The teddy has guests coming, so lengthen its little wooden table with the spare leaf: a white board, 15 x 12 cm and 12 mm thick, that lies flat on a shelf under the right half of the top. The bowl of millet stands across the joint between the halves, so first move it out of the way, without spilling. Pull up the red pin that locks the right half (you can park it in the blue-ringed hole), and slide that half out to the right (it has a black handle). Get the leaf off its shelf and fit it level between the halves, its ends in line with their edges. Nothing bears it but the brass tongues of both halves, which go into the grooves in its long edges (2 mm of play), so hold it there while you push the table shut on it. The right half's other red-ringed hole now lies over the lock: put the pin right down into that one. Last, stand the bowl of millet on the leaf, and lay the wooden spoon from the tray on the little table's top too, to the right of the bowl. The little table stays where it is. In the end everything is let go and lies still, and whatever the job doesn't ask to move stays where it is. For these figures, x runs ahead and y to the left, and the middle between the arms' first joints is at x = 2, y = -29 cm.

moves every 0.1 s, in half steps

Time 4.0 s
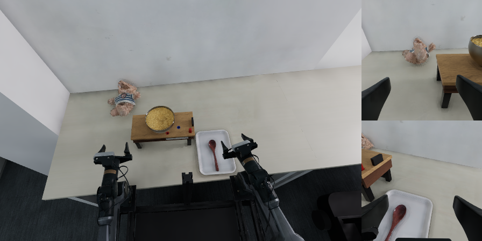C559 R554709352472533590594491532100 L415703340487522597599500513100

R494494499494498501493 L504492504494502499494
R486488498488494503493 L507484507486504498494
R472472501475490503483 L516468520474510499485
R461458506465486504486 L527454529466516498487
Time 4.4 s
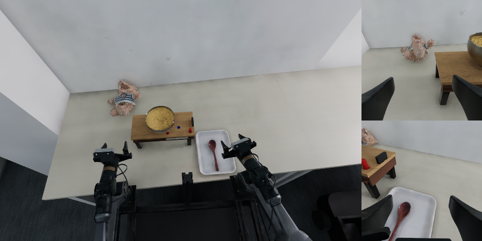C559 R552708352469542585593495537084 L416700342490531594599501510085

R450452510459488503480 L533452542462522496481
R446456516458488501485 L539456549460524495487
R435462521456490497479 L544464555460526495482
R429466524456494495486 L547470560460528495487
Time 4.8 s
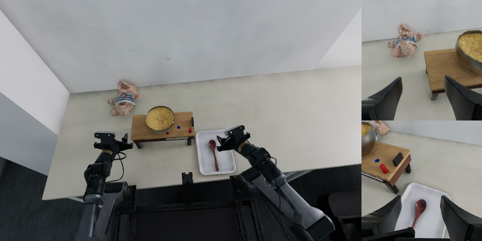C559 R543702353461559571590505544059 L421693348500549587600501499063

R426474528461500489480 L549476560464528494481
R428480530466502484485 L548482558468526494486
R439488525474502485493 L541488547476522495494
R437494523478502485492 L541492545478522495487
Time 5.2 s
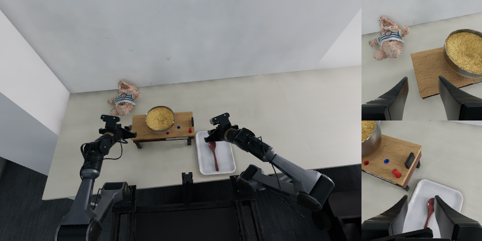C559 R529699357466577554589509544038 L428690359514566574599497485041

R431500520480504484492 L543496545478522495487
R423502521480504482500 L545496547479524493494
R448500516487504486500 L533496532485516494500
R448506510491504487500 L535500532487518494500
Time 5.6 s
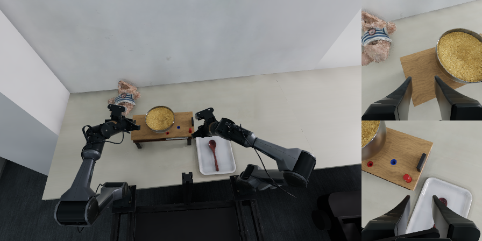C559 R517700359474585545590506542032 L434691366522574564597492475032

R445510508492504485500 L538502537485518494500
R439512507492506485500 L542500541485520494500
R449508508493506487500 L538502535487518494500
R471502507499504492500 L535504528489518495500
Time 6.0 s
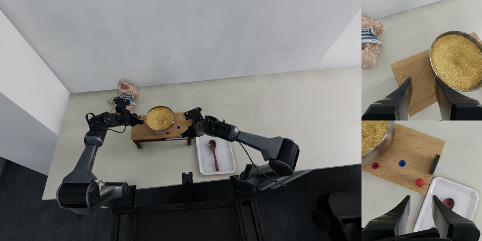C559 R508703360481589540591501541032 L439691372529578556594488468032

R491498507501502494500 L533504526489516495500
R499496506 L531504524491514495500
R501494508 L528502519493512495500
R501494508 L524502515493512495500
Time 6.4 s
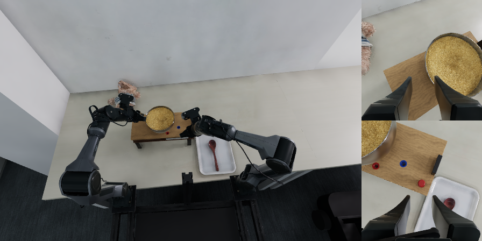C559 R507703360482590540591500541032 L442693376534580550591484463032

R501494506 L523500513494510495500
R502496504 L523500513494510495500
R502498504 L521500512494510497500
L521500512494508497500
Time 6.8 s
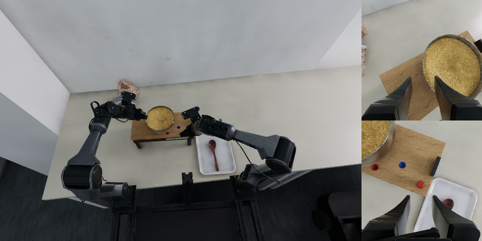C559 R507702360483590541591499541032 L444693378537581546590482460032

L517500508496506498500
L512498503
L510498501
L508496501
L508496501
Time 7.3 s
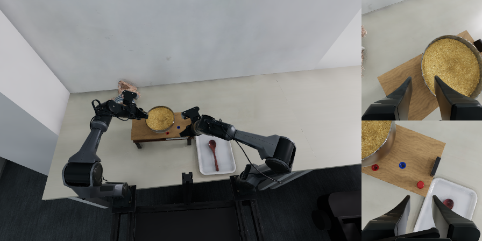C559 R507702360483590541591499541032 L445694379537581545589482459032

L508496501
L508498501
L506498501
hold
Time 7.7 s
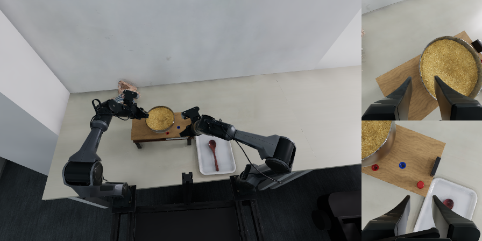C559 R507702360483590541591499541032 L446693379538581544589481458032

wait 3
L500502504
L499504508
L502508514500498500500
L502510518
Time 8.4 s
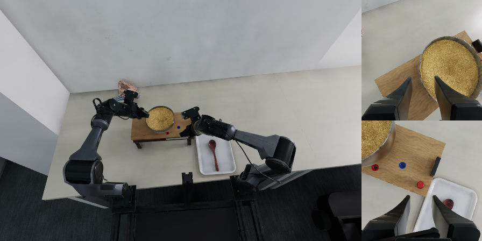C559 R507702360483590541591499541032 L446694379539582543588480458032

L507520525
L512530532
L518540536504496498500
L518544534
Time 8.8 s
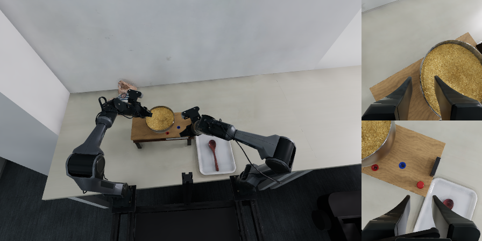C559 R507702360483590541591499541032 L449699384539581543588480458032

L513536524
L508528515
L507524513
L503518508
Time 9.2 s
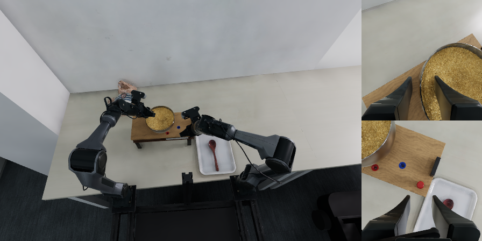C559 R507702360483590541591499541032 L451703387539581543588480458032

L499512506
L496508502502498502468
L496506502502498502468
L496506502502498502484
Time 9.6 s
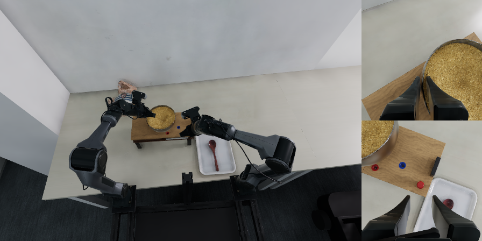C559 R507702360483590541591499541032 L451704387539581544588481457008

L498504502500496500493
L498502502500496498493
L498502500500496498493
hold
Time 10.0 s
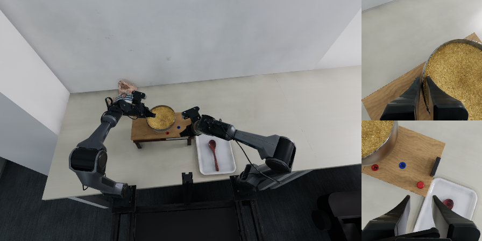C559 R507702360483590541591499541032 L451704387539581544588481457008

hold
L500496502
L500490502
L500476500
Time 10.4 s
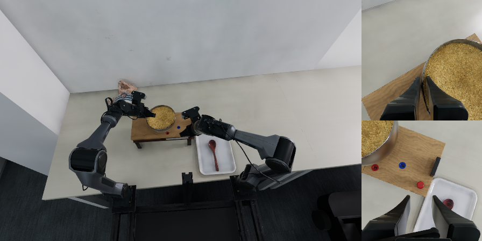C559 R507702360483590541591499541032 L451704387538581544589480459008

L500462500
L500458502
L502454502
L504456504
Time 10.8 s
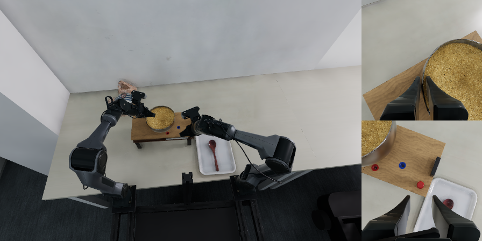C559 R507702360483590541591499541032 L450704386537583541589481459008

L503458508506500497493
L503458508508500497493
L505458509508500497493
L505458509508498497493
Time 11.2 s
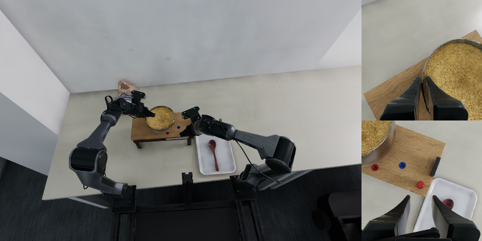C559 R507702360483590541591499541032 L450704386537584541589481459008

L505458509508498497493
L503464506506500497493
L502474504506500497493
L500484500
